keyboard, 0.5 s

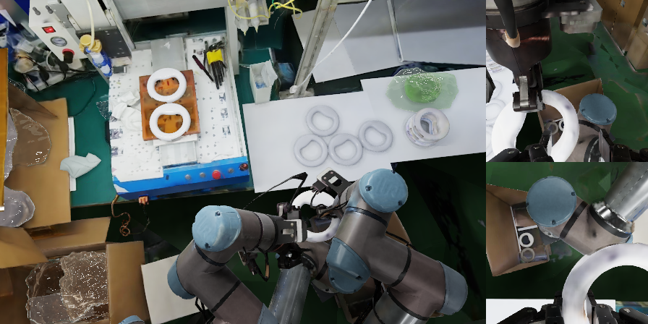R 243 848 106, 0 100 0, -99 0 -13, 28. L 145 785 41, 64 77 -1, -1 0 -100, 55. Camera 1220, 0 96 28, 100 0 0

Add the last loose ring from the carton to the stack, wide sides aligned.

R> d1 x28 L> a2 r5
